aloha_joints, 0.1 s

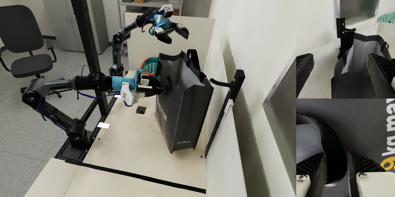R joints 20 62 -57 2 12 92, 369 -153 350, 92 33 -22, -23 2 -97, 27. L joints -17 98 -125 -44 52 37, 427 24 504, 64 -75 -14, -76 -65 0, 78. Camera 464 -750 825, -16 73 -67, 98 22 0
[-0.302, 1.713, -2.186, -0.767, 0.908, 0.649, 0.84, 0.341, 1.076, -0.994, 0.032, 0.204, 1.607, 0.29]

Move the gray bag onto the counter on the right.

[-0.306, 1.701, -2.176, -0.749, 0.899, 0.637, 0.85, 0.234, 1.004, -1.001, 0.017, 0.224, 1.616, 0.00]
